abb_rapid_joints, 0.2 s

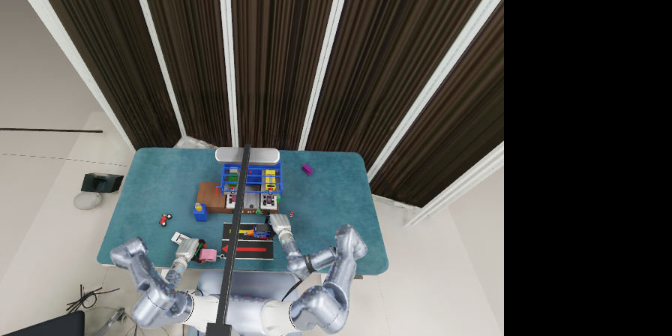R joints 55 -87 11 -118 -23 79 -40, 362 -84 104, -10 69 -72, 99 15 0, 43, tips -23 93 113, -39 129 134, -34 77 77, -48 82 64, -65 80 58. L joints -42 -93 29 -121 50 108 18, 252 201 58, 2 -58 -82, 100 2 1, 54, tips -4 91 125, 11 133 148, 13 82 72, 32 78 72, 49 80 66. Camera -93 -35 1273, 56 3 -82, 5 -100 0
T_ROB_R: MoveAbsJ [55.3,-87.3,11.5,-118.5,-23.0,79.3,-39.7], vmax, fine, tool0;
T_ROB_R: g_MoveTo 43.5;
T_ROB_R: Set_thumb [-23.3,93.2,112.8];
T_ROB_R: Set_index [-39.3,128.9,134.0];
T_ROB_R: Set_middle [-34.3,77.5,77.0];
T_ROB_R: Set_ring [-47.6,81.6,64.5];
T_ROB_R: Set_little [-65.2,80.3,58.1];
T_ROB_L: MoveAbsJ [-42.2,-93.1,28.7,-120.7,49.8,107.8,18.1], vmax, fine, tool0;
T_ROB_L: g_MoveTo 53.5;
T_ROB_L: Set_thumb [-4.1,91.1,125.2];
T_ROB_L: Set_index [11.4,133.3,148.5];
T_ROB_L: Set_middle [13.1,81.7,71.5];
T_ROB_L: Set_ring [32.4,78.5,72.2];
T_ROB_L: Set_little [49.3,80.1,65.6];

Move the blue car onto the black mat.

T_ROB_R: MoveAbsJ [60.3,-93.0,14.7,-115.6,-19.1,81.5,-42.4], vmax, fine, tool0;
T_ROB_R: g_MoveTo 28.1;
T_ROB_R: Set_thumb [-23.4,93.2,112.9];
T_ROB_R: Set_index [-39.3,128.7,134.0];
T_ROB_L: g_MoveTo 60.6;
T_ROB_L: Set_thumb [-4.2,91.7,124.6];
